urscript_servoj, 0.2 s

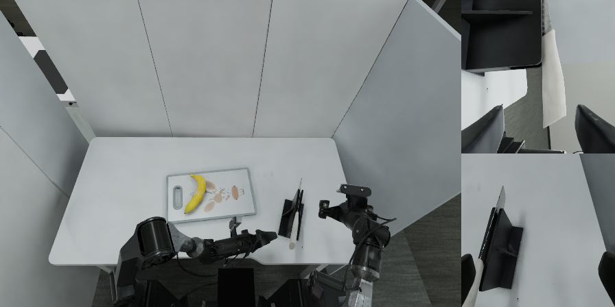R joints -21 45 -45 11 57 -19, 209 -352 272, 64 -8 -77, -12 -99 0, 99. L joints -68 113 -41 6 -56 -83, 153 -150 139, 26 -94 -22, -7 -24 97, 59. Camera -135 -1 1050, 57 -2 -82, 0 -100 2
servoj([-0.3736, 0.7802, -0.7845, 0.1933, 0.9875, -0.3262]) # right
rq_move(1) # right
servoj([-1.1938, 1.9778, -0.7094, 0.0993, -0.9842, -1.4548]) # left
rq_move(105) # left

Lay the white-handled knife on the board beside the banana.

rq_move(0) # right
servoj([-1.1953, 2.0242, -0.7446, 0.1016, -1.0492, -1.4881]) # left
rq_move(102) # left
